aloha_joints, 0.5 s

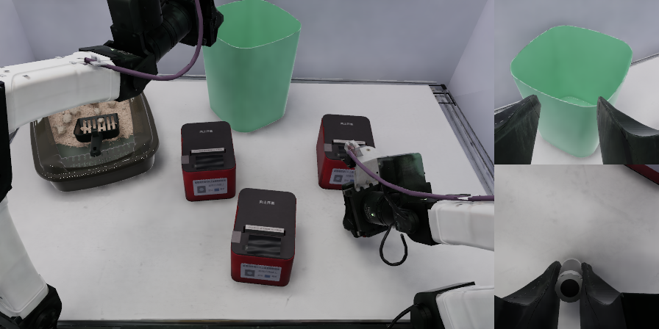R joints 14 65 16 3 -7 -7, 250 -226 31, 65 28 -70, 40 -92 0, 18. L joints -27 95 74 25 0 0, 483 63 344, 89 -45 7, -45 -89 0, 47. Camera -243 3 699, 69 -2 -72, -1 -100 2
[-0.478, 1.662, 1.299, 0.431, 0.001, -0.003, 0.51, 0.247, 1.126, 0.287, 0.051, -0.125, -0.117, 0.20]

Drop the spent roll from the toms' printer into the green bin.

[-0.478, 1.662, 1.299, 0.431, 0.001, -0.003, 0.51, 0.249, 0.964, 0.499, -0.329, -0.118, -0.107, 0.00]
